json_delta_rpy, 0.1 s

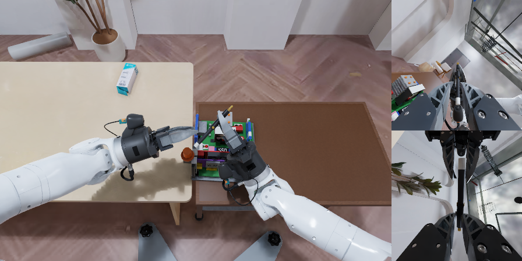R 440 16 278, 58 59 57, -67 -5 74, 11. L 412 99 260, 30 -94 16, -70 -10 71, 22. Camera 85 64 814, 51 3 -86, 5 -100 0

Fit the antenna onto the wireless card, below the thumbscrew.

{"right": {"grip": 0.00}, "left": {"position": {"x": -0.3, "y": -3.9, "z": 0.1}, "rotation": {"roll": -0.8, "pitch": 0.7, "yaw": -0.1}, "grip": 0.26}}
